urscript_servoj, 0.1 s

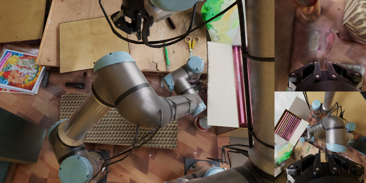R joints 112 -84 45 -51 -90 -9, 368 31 574, -1 0 -100, -52 85 0, 18. L joints 35 -44 96 -148 -93 -62, 480 -223 -98, 1 -11 -99, -11 99 -11, 20. Camera 80 3 976, 31 7 -95, 8 -100 -4
servoj([1.9521, -1.4596, 0.7855, -0.8909, -1.5714, -0.1604]) # right
rq_move(203) # right
servoj([0.6038, -0.7636, 1.6778, -2.5789, -1.6213, -1.0744]) # left
rq_move(195) # left

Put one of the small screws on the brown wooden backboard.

servoj([0.6033, -0.7570, 1.6755, -2.5843, -1.6208, -1.0751]) # left
